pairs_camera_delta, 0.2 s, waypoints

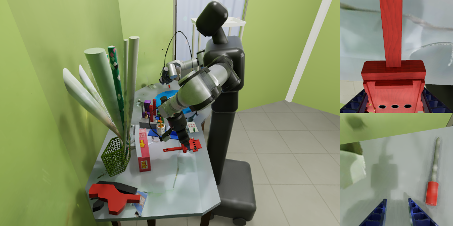R -50 -267 1865, -25 20 95, 94 -17 29, 29. L 99 178 1118, 29 76 58, -15 -56 81, 66. Camera 886, 0 -82 -57

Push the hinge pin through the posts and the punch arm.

R: position x=+27 y=+1 z=+2 rotation rx=-2.0 ry=+8.0 rz=+4.3 grip=+1 | L: position x=+0 y=+0 z=+0 grip=-41
